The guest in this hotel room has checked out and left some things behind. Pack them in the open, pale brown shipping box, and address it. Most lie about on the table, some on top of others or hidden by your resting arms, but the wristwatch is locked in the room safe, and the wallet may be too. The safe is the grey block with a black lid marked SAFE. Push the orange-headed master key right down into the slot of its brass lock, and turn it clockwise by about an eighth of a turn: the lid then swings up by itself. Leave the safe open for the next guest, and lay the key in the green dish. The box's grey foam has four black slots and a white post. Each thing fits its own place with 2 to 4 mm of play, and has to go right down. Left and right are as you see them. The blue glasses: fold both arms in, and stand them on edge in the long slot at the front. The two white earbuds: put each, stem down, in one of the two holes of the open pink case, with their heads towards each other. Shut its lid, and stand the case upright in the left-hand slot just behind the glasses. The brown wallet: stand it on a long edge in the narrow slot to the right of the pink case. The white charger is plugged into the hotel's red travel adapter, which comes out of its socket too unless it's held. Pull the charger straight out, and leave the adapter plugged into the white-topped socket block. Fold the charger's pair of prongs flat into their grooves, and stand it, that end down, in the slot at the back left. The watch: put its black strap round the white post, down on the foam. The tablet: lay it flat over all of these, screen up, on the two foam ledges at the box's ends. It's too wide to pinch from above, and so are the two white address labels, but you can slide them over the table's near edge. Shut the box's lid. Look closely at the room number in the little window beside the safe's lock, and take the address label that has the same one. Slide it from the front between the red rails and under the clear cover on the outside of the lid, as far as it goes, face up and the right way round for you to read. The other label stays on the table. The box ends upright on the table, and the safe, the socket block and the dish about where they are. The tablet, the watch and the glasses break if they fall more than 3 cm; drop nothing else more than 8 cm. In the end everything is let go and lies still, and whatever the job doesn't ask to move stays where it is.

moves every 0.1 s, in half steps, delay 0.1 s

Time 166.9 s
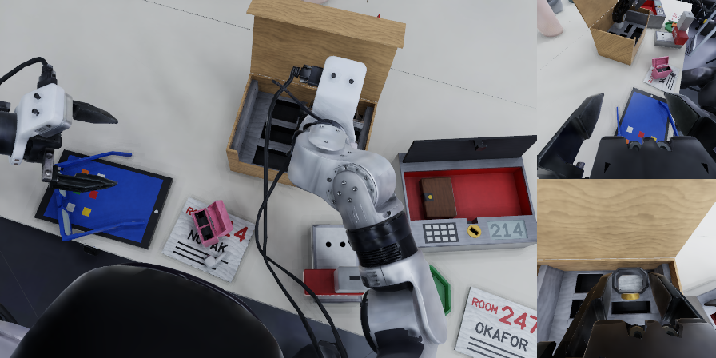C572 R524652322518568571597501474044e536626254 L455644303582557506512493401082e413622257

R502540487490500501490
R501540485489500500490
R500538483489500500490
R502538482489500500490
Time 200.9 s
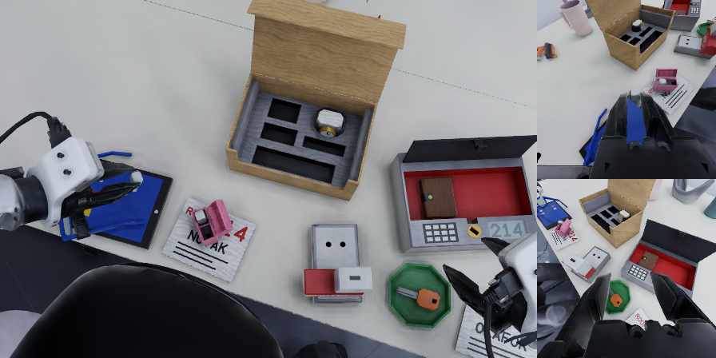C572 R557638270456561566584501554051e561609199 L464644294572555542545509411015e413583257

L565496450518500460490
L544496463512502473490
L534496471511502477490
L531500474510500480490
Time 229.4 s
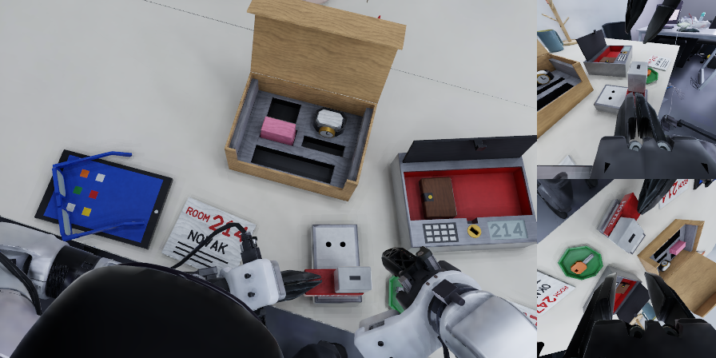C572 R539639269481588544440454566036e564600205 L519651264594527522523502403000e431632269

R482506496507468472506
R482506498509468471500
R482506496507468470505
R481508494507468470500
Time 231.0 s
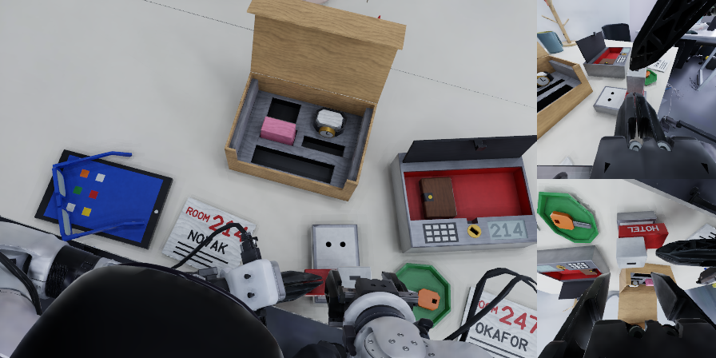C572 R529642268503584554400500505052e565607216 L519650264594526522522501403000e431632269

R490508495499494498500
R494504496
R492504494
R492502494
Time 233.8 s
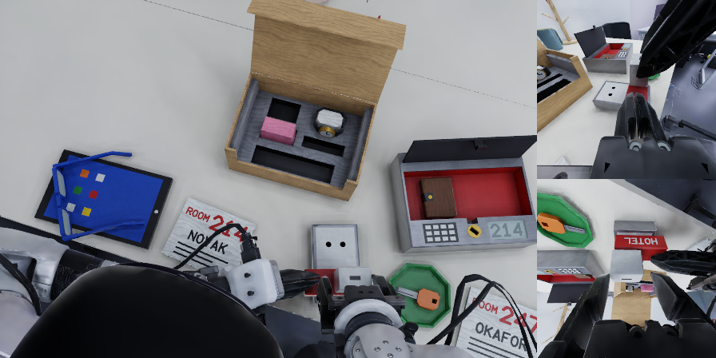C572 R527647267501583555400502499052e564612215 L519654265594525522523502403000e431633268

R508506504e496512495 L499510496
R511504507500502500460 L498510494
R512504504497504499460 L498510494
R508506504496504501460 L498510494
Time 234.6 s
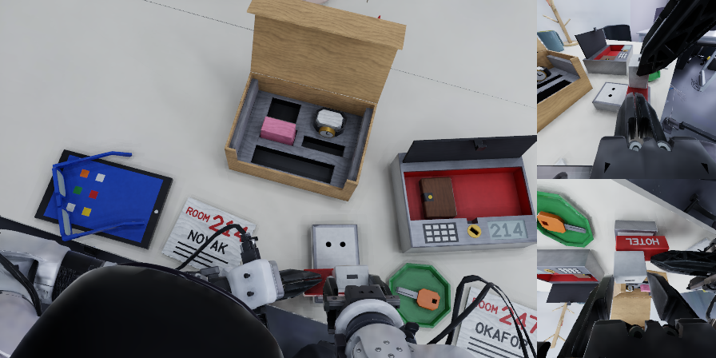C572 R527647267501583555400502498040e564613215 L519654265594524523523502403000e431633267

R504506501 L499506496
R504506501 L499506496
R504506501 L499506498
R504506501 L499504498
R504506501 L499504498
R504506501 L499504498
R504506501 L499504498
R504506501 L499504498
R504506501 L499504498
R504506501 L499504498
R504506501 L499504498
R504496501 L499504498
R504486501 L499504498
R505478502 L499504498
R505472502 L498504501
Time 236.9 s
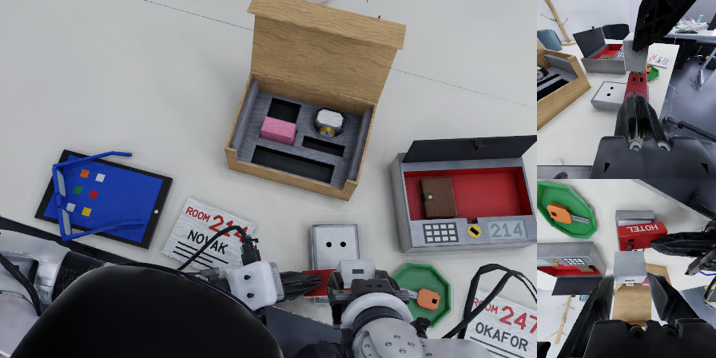C572 R528641268501584555400501500040e565607217 L519655265594524522522502403000e431633267

hold
hold
hold
hold
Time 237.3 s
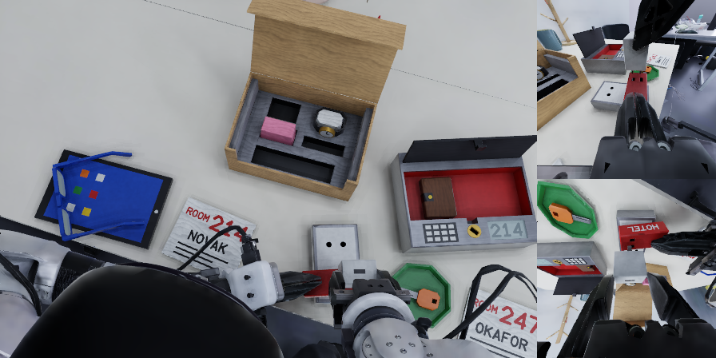C572 R529641268502584555400502501040e565607216 L519655265594524522522502403000e431633268

R497500499
R505500496 L500490500498500505500
R513502495503498501490 L503480501493502509500
R521500499 L506480498483506517500
R523496507510500503490 L511480500474506517500
R527496510510502503490e494504466 L515480501471508519500
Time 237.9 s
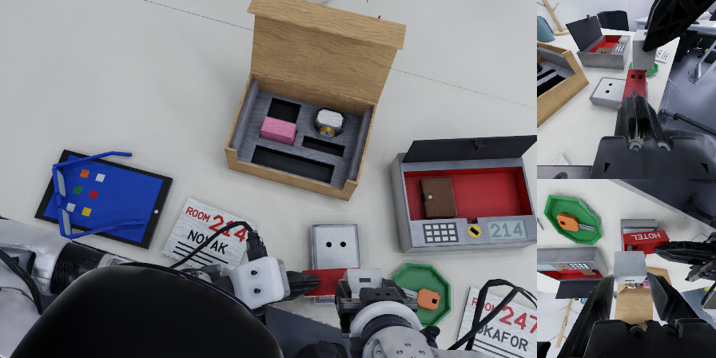C572 R530642265500585553400500500040e565605212 L519655264592536518520498402000e432631270

R534496512509504501490e493514468 L515480501471508519500
R531494517508506499490 L517478500469508519500
R529494517506510498490 L519478500469508519500
R522496516504510499490 L517482500475506513500
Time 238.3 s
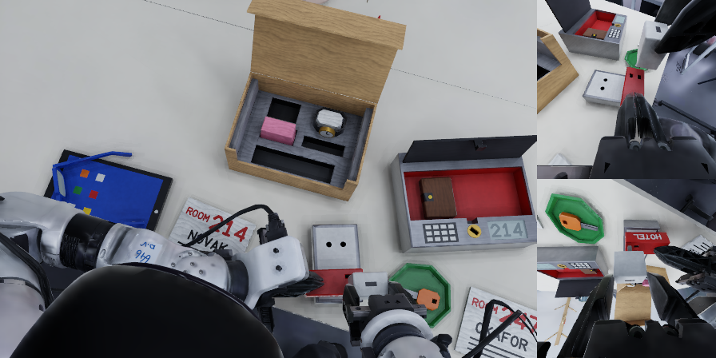C572 R532642265497583556400499497040e564605207 L520655264585553505516484403000e436628276

R519500512500510500490 L517488505482502508500
R519502512501510502490 L515492507490498501500
R519504512499510503490e499520503 L512498509
R515504507498508501490e497522503 L510498509
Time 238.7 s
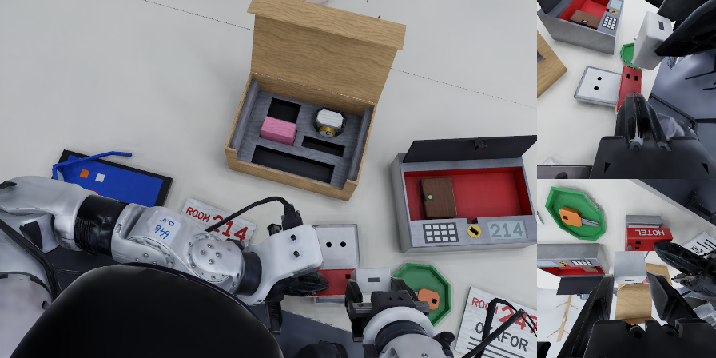C572 R533642266498582557400498499040e564606207 L522655263581558497515474405000e440626279

R510500505 L507502508
R504500499 L505508509
L503510508
L503506508
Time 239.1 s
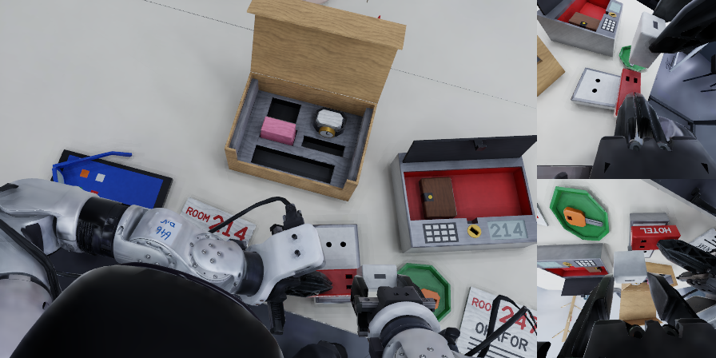C572 R534642267500582557400499501040e564608207 L523655263583556496514473405000e440627279

L501506508
L500506506
L499506509
L498506507
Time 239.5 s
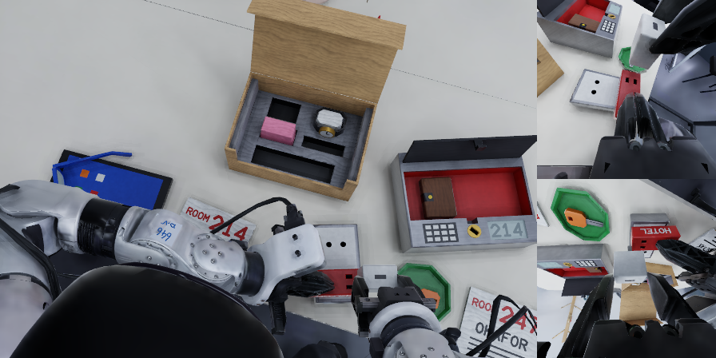C572 R534642267500583557400500501040e564608207 L523655263583555496514473405000e440627279

L498506507
L498506507
L498506507
L498506507
L498506507
L498506507
L498506507
L498504507
R501512502 L498506507
R503522503 L498506507
R507532502 L498506507
R509536501500500500490 L498506507
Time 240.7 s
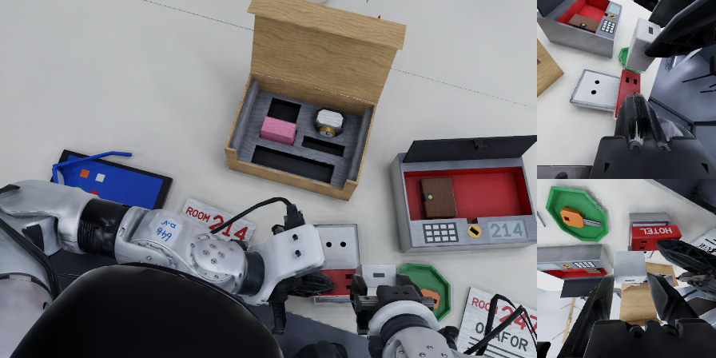C572 R535644267499582557400498501040e563611207 L523655263583555496514473405000e440627279

R494524500e489536500 L498506507
R483512500e492532513 L498506507
R482504498 L498506507
R478506493 L498506507
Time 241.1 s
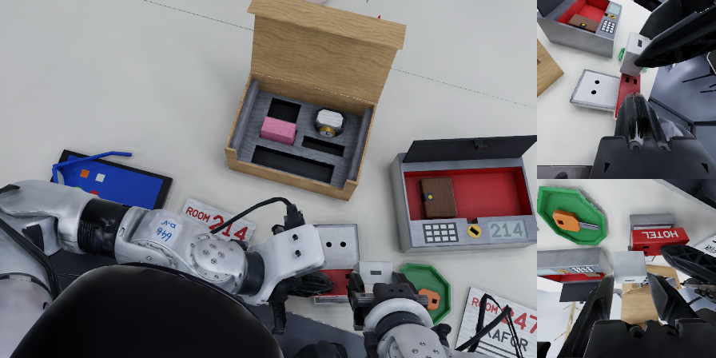C572 R534647268500581558400499502040e562616208 L523655263583555496514473405000e440627279

R477504493 L498506507
R470504493 L498506507
R477504493 L498506507
R483508493 L498506507
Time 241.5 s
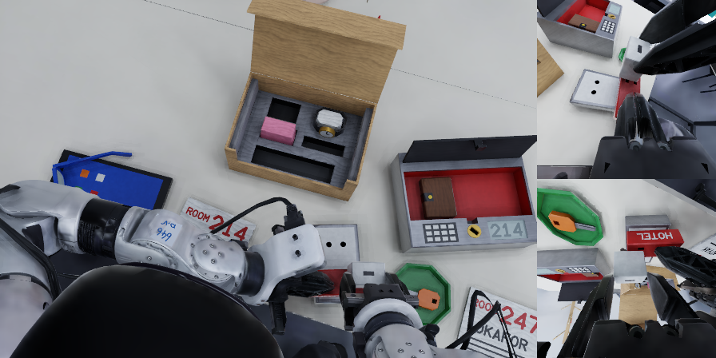C572 R531647268501581558400500502040e561618210 L523655263583555496514473405000e440627279

R489512493 L498506507
R492516496e488524496 L498506507
R494518496e487526494 L498506507
R498516494 L498506507
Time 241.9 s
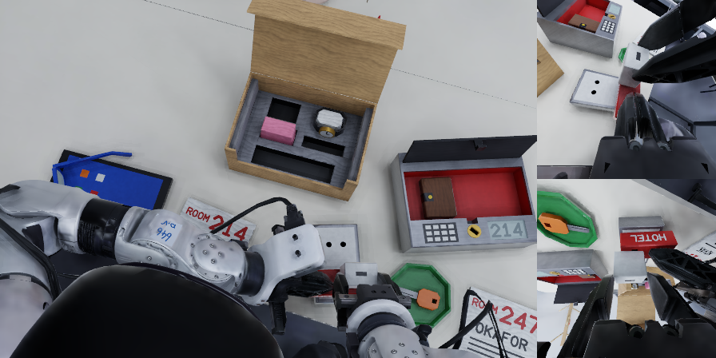C572 R530648268500581559400498502040e561620210 L523655263583555496514473405000e440627279

R500514489 L498506507
R499514490494498500490 L498506507
R499514490494498500490 L498506507
R499514490493498498490 L498506507
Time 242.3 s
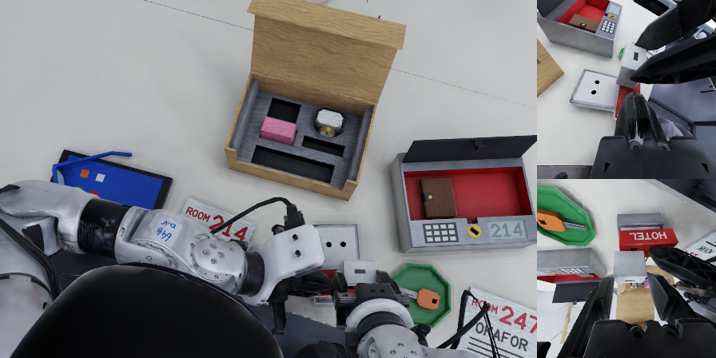C572 R530648269499580560400498501040e560622210 L523655263583555496514473405000e440627279

R498514488493498498490 L498506507
R499514490493498498490 L498506507
R499514490 L498506507
R499514490 L498506507
R499514490 L498506507
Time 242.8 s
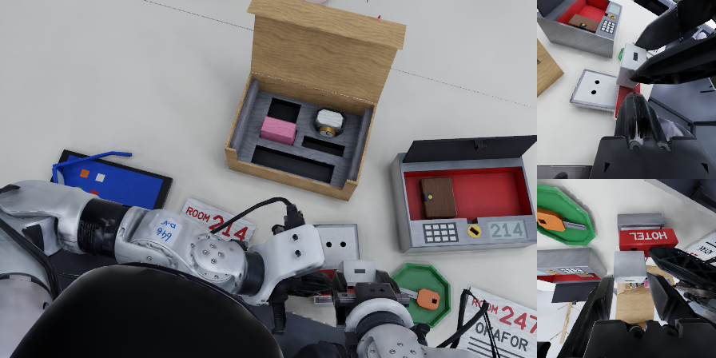C572 R530648269499580560400498501040e560622210 L523655263583555496514473405000e440627279

R499514490 L498506507
R499514490 L498506507
R498514488 L498506507
R499514490 L494490508
R499514490 L493476509
R498514488 L487466511
R498514488 L491452512
R499512490 L488452519504496492500
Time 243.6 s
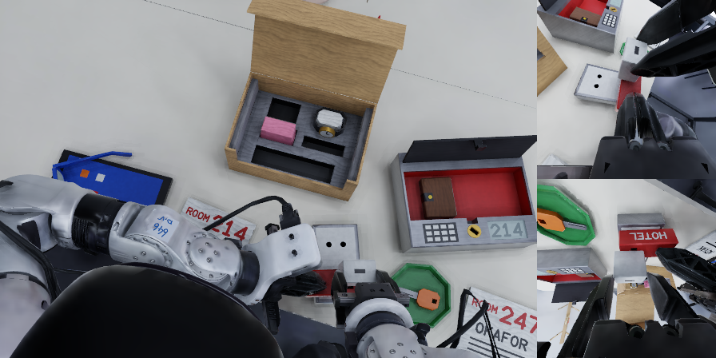C572 R530648269499580560400498501040e560622210 L519654264578562497516475405000e438624280

R499512490 L486452526505496490500
R499500490494500500490 L469456538507494489500
R501486491e507488508 L456456543509492490500
R499484492 L463458538509492488500
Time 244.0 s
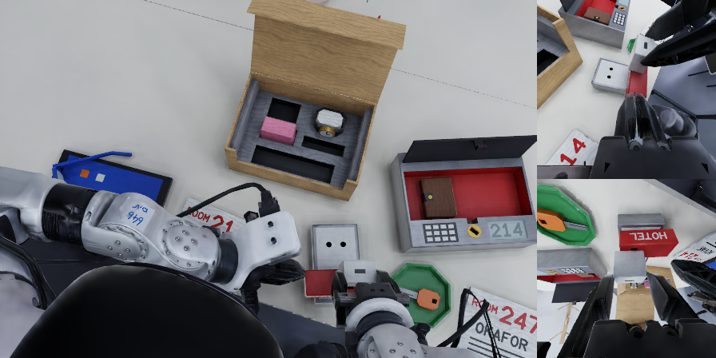C572 R530647268500582558400499502040e560621211 L511652269577564500520477405000e431618279

R497476497 L466454537510494486500
R499474498 L462454543511494488500
R497470499 L454454550513492489500
R489478506 L455452547514494487500
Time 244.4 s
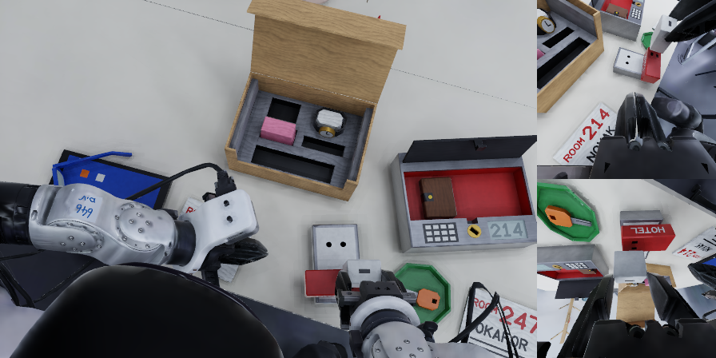C572 R531643269500582558400499502040e562618214 L500650275575565505524480405000e420608274

R481486511498502501490e510480535 L454452550517494488500
R477496512496504501490e507484540 L456452551517496488500
R469498521494508502490 L458452551517496488500
R462498530494510502490 L455456554517496488500
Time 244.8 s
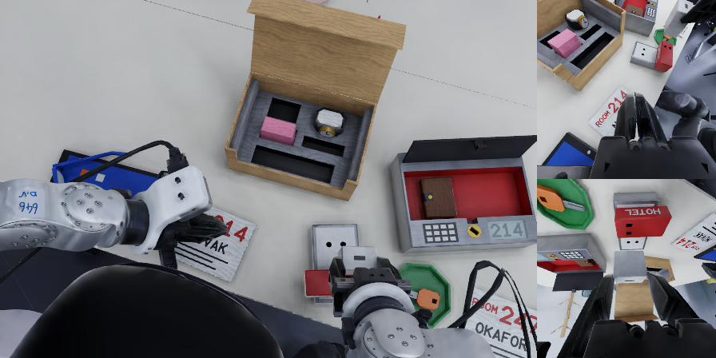C572 R528639272502581559400500503040e563615221 L489648281574566510528483405000e414597267

R457498536494512502490 L453456554519496489500
R466504542491514499490 L451458555520496491500
R468506554493516498490 L449460554518496492500
R466510561494516500490 L449462554518496492500
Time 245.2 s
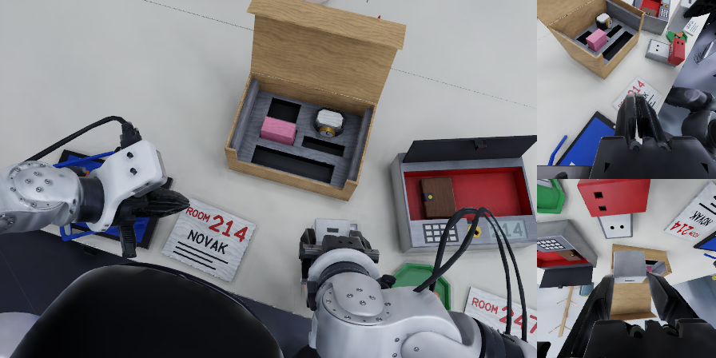C572 R519637282503581558400498509040e560612238 L476644289573566517532489406000e414586260

R472512565496516499490 L445464555519496493500
R476508572497516499490 L441464556520496495500
R479504575499516498490e460472556 L441466556520496495500
R485500579501516497490e463460551 L439466555518496498500
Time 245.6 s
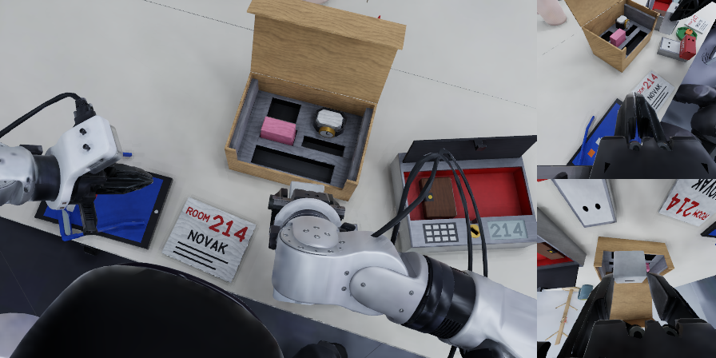C572 R513638292507583556401498515040e554609250 L466642295573565522535493407000e415581258

R487504579500514500490 L438466558518494498500
R484510575498512501490 L436464558518494498500
R490504582500510500490 L460470544518496496500
R494500587502510499490e455466535 L486474528516498497500
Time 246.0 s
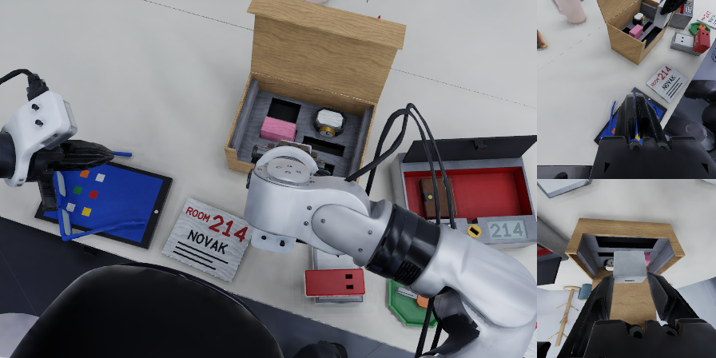C572 R510639305512583554403499523040e546604258 L455640302571565528539497408000e415580257

R500498572504508499490e462466526 L506476517513502495500
R500500568504508499490 L508478516511502496500
R498504562 L508478516511502496500
R500498555503504501490 L506478517511502496500
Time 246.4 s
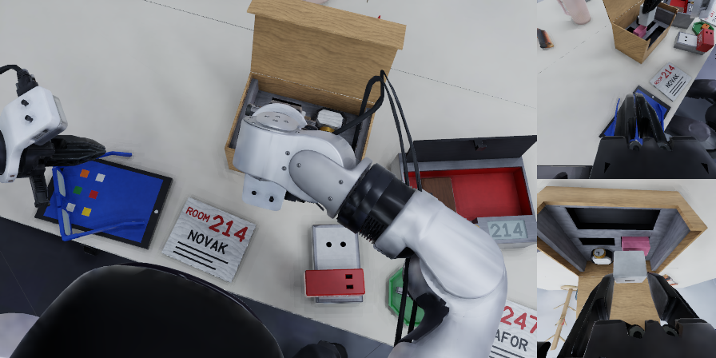C572 R508641318514583553404499527040e538601263 L453639303570565529539499408000e415581257

R505500545 L507480514511502494500
R502504537504504499490 L505486509508502497500
R499506534 L504492505
R503498527506502498490 L501496502
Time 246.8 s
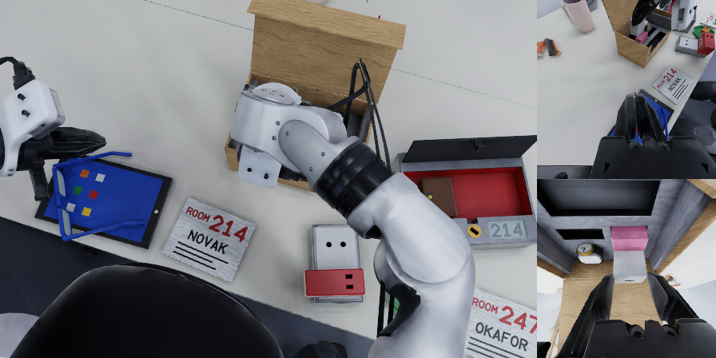C572 R508644323514584552404498529040e533601265 L454637304572562531539502408000e415580257

R503502516
R501506508
R499508509
R499508509
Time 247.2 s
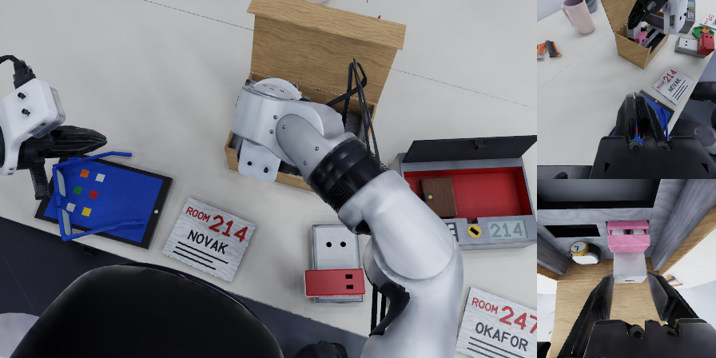C572 R508646325514584553405498530040e531601266 L454637305572562531538502408000e415580257

R501508510
R503506509
R503500509
R501494508
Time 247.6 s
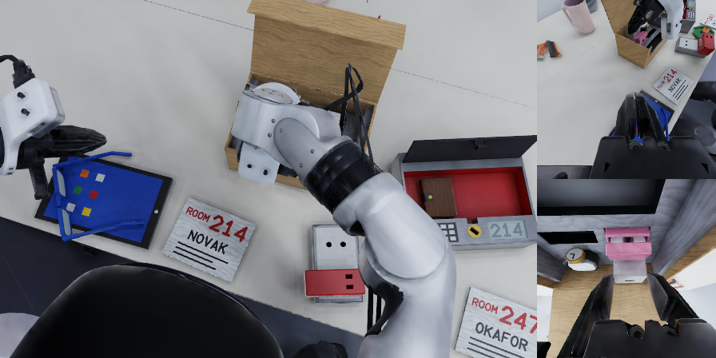C572 R508649326514584552405498530040e530603266 L454637305572562531538502408000e415580257

R500492506
R500492506
R500492506
R503492508
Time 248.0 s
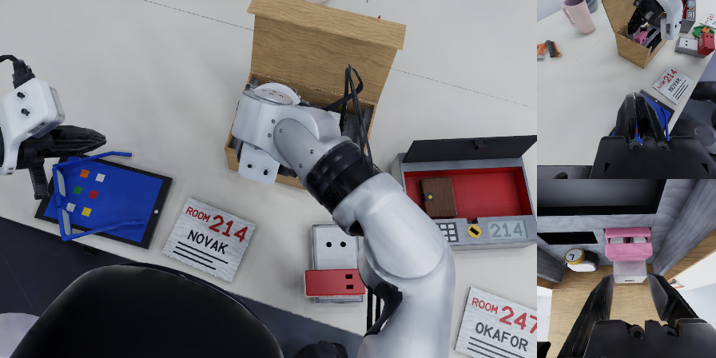C572 R508649326514584553405498530040e530603266 L454637305572562531538502408000e415580257

R500492506
R499492504
R499494503
R499496503
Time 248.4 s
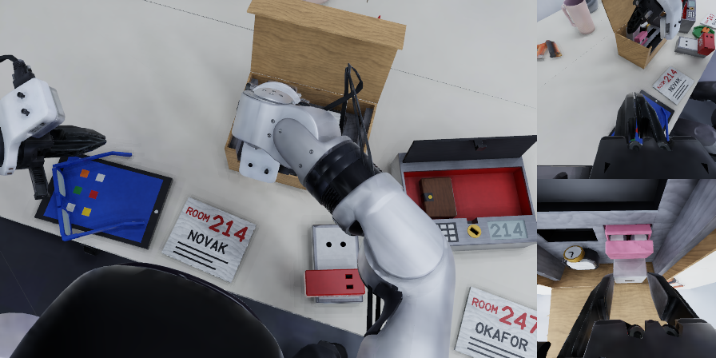C572 R508648326515583554404498529040e530603266 L454637305572562531538502408000e415580257

hold
hold
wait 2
R501502497503500497490
R503506497508500493490
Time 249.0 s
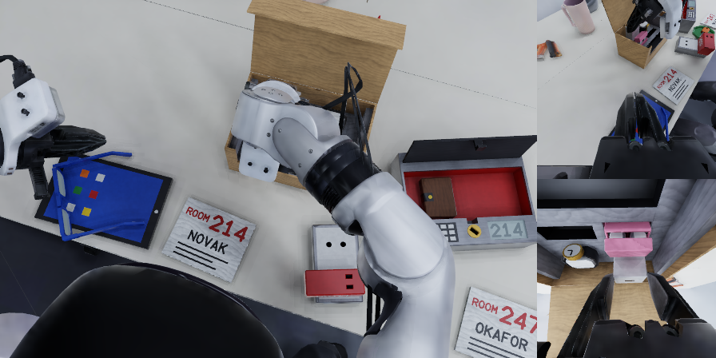C572 R508648327515583554404498529040e530603266 L454637305572562531538502408000e415580257

R501508497507500495490
R505512496
R506512498
R505514496
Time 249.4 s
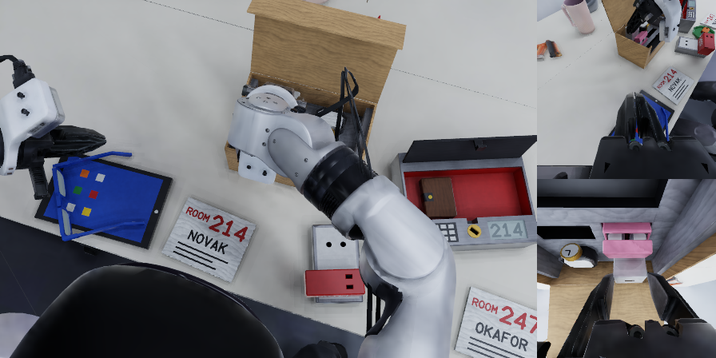C572 R508648327517580557404499529040e530603265 L454637305572562531538502408000e415580257

R506514498
R503516497
R502520499
R502522499
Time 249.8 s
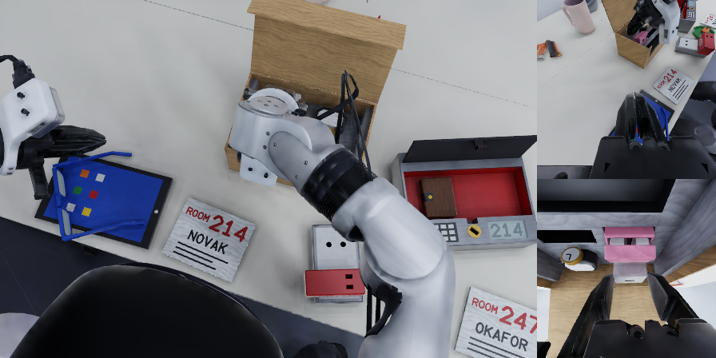C572 R508650327517580558404500529040e530604265 L454637305572562531538502408000e415580257

R502524499
R502524499
R502516499
R504510499
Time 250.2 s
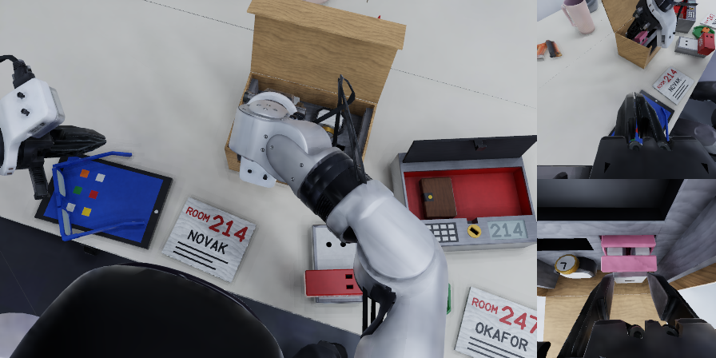C572 R508653327517580557404500529040e529606265 L454637305572562531538502408000e415580257

R503508497
R503508497
R503508497
R501504497
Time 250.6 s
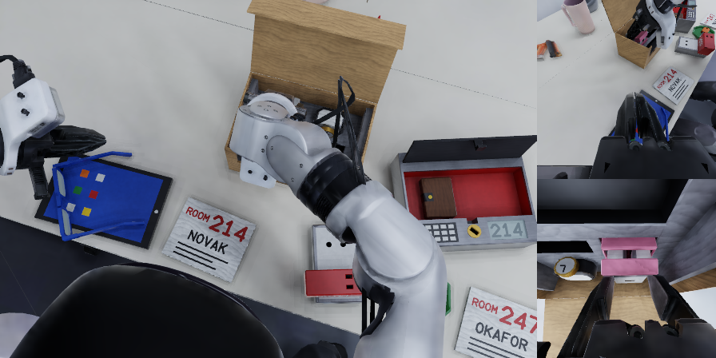C572 R508653327517580557404499529040e529606265 L454637305572562531538502408000e415580257

R501504497
R501504497
R502504499
R502504499
hold
hold
R501504497
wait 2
R499502498500500500514
R499502498500500500507
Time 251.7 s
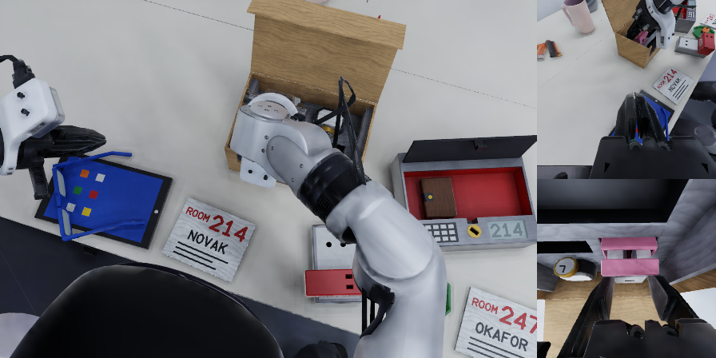C572 R508653327517580557404499529040e529606265 L454637305572562531538502408000e415580257

R499502498500500500505
R499492503
R499492504
R498492505
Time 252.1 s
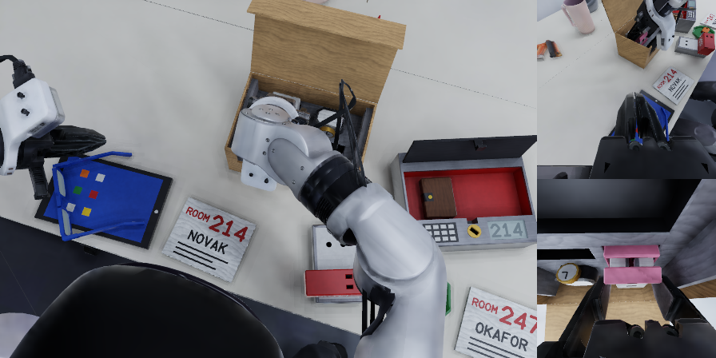C572 R509655326517581556404499529047e529607265 L454637305572562531538502408000e415580257

R499492504
R499494503
hold
hold
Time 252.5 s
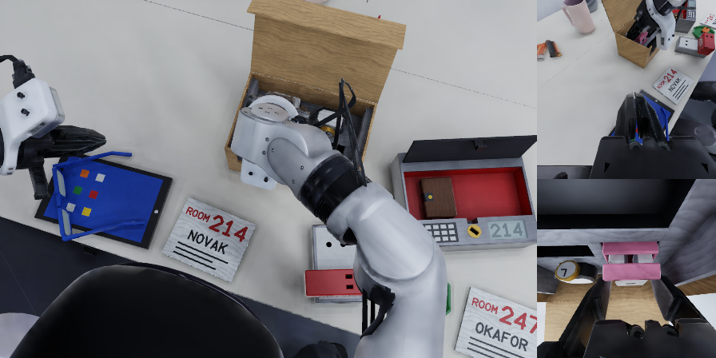C572 R509654327517580557404499529047e529606265 L454637305572562531538502408000e415580257

hold
R500480500
R499460498
R495460487498500501483
R491472474497500503483
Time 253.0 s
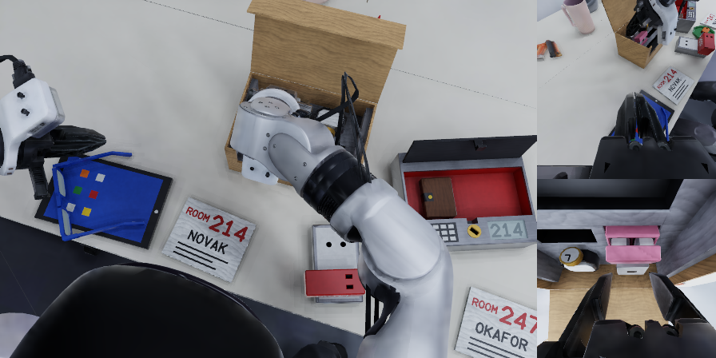C572 R509649327518579558404500530043e530605265 L454637305572562531538502408000e415580257

R487486469497498503475
R485494469498498505483
R485506469497500503482
R489512470497502503490
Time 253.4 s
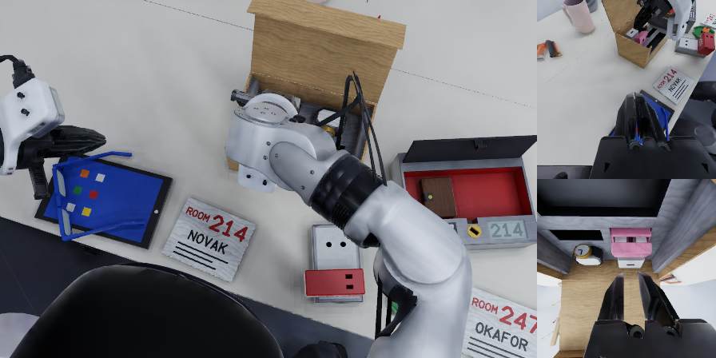C572 R508646323518579558404501529012e534603265 L454637305572562531538502408000e415580257

R493516479497500503491
R495520487
R498518494
R500518494
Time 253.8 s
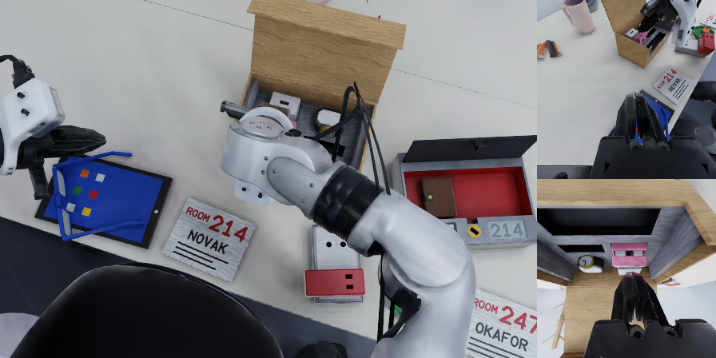C572 R507648319518580557404500529000e535605264 L454637305572562531538502408000e415580257

R497520492
R495522491
R495520491
R493516492
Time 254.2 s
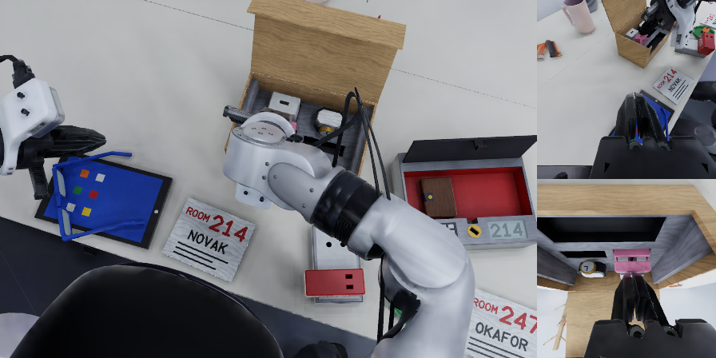C572 R508650319518580557405500530000e535606264 L454637305572562531538502408000e415580257

R493512492
R494512494
R494512494
R494512494
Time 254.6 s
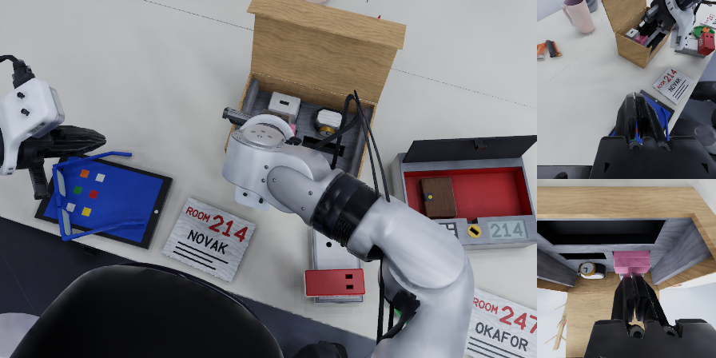C572 R507650319518580558405500530000e535607263 L454637305572562531538502408000e415580257

R494512494
R495510493
R495510493
R495510493
R498508494
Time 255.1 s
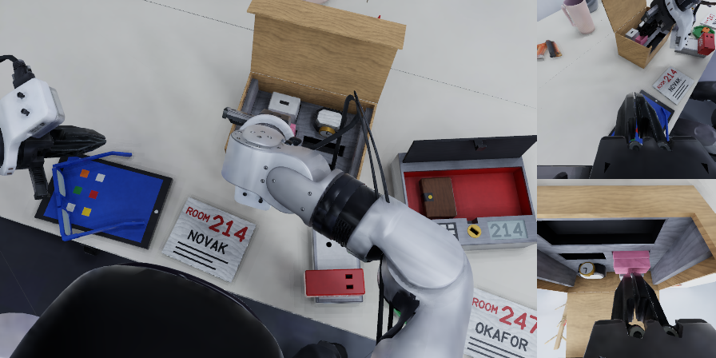C572 R507650319518579558405500530000e535607263 L454637305572562531538502408000e415580257

R498508494
R498508494
R498508494
R496508495
R496508495
R498508494
R498508494
R498508494
R498508494
R498490494
R498472494
R495458493
R501442502
R516450499503502501514
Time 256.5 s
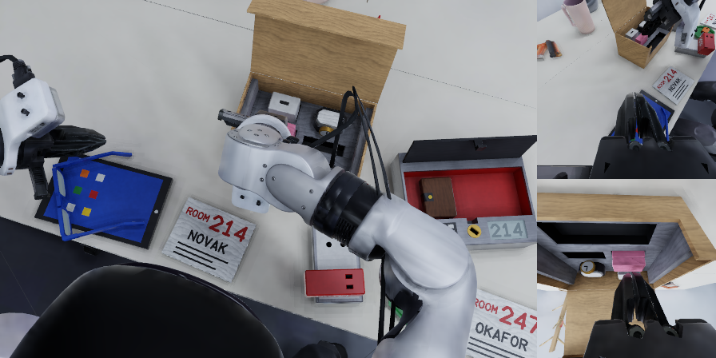C572 R506647318517581556404501528000e537605263 L454637305572562531538502408000e415580257

R529462492503498501507
R551466482500494500506
R560466477498490501500
R544474480499490503500
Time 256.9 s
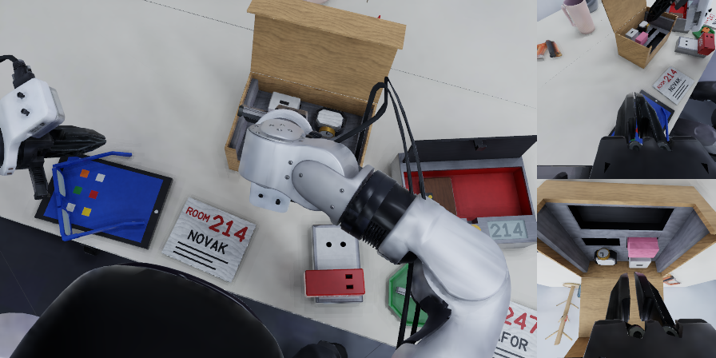C572 R513642315517581556404501527007e542601261 L454637305572562531538502408000e415580257

R543480479499488503511
R553480475499488503511
R567478473498490501506
R560486473496486501510
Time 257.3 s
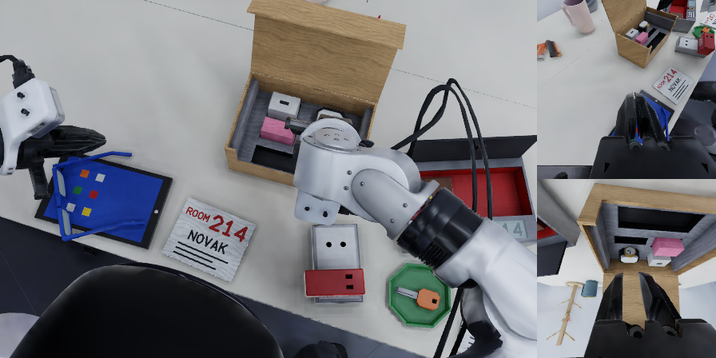C572 R526639310513583555402502520019e552598253 L454637305572562531538502408000e415580257

R564494471496486501510
R559498475498488501506
R560504477500488500509
R565508480500488500508
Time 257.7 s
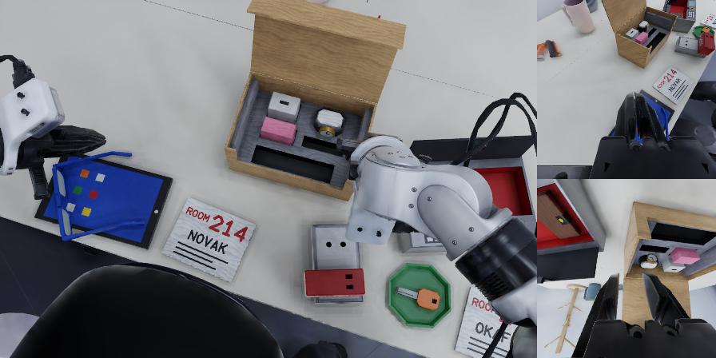C572 R535641305509585552401501514030e559595245 L454637305572562531538502408000e415580257

R558506484502490499505
R556512485501490497509
R564520484499492498509
R571522484499494498505
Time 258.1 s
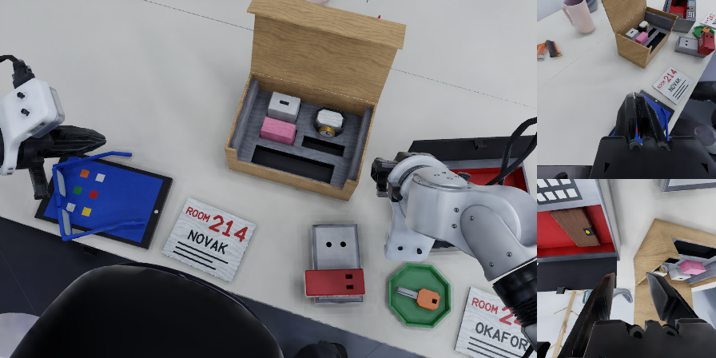C572 R544644301503586551400500506042e562595239 L454637305572562531538502408000e415580257

R568524483499494496507
R559522486501494496507
R552518490502496495500
R544512493503498497500
